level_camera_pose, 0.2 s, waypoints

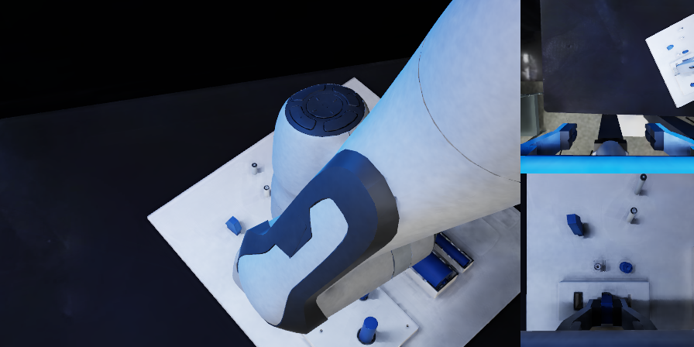R 55 717 360, 0 100 0, 76 0 65, 11. L -269 443 133, 1 100 -4, 97 0 23, 78. Camera 750, 0 83 56, 100 0 0
R514679340500600500576500565011 L433611283501600496597500523078

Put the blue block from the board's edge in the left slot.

R514680340500600500576500565000
